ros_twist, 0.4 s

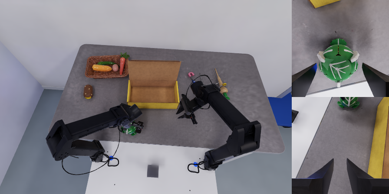R 221 -124 130, -18 54 -82, 95 30 -1, 25. L 167 145 62, 21 -6 -98, -24 -97 1, 86. Camera -160 45 957, 50 2 -86, 7 -100 2

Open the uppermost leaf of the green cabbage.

right_twist: {linear: {x: 0.000, y: 0.000, z: 0.000}, angular: {x: 0.00, y: 0.00, z: 0.00}}
right_gripper: {position: 0.025}
left_twist: {linear: {x: 0.001, y: 0.012, z: 0.061}, angular: {x: -0.15, y: 0.07, z: 0.48}}
left_gripper: {position: 0.072}
